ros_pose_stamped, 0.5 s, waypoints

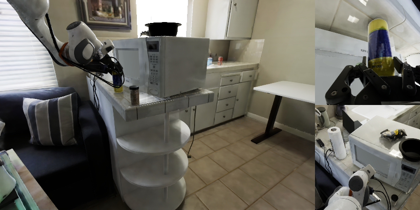R 640 149 112, 68 17 -71, -25 97 0, 66. Camera 59 -628 271, 73 58 -36, 62 -78 -1
pose: {position: {x: 0.6399, y: 0.1491, z: 0.1125}, orientation: {x: -0.115, y: 0.917, z: 0.047, w: 0.379}}
gripper: {position: 0.0664}

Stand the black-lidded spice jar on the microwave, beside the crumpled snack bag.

pose: {position: {x: 0.5911, y: 0.1302, z: 0.1586}, orientation: {x: -0.107, y: 0.919, z: 0.043, w: 0.378}}
gripper: {position: 0.0880}
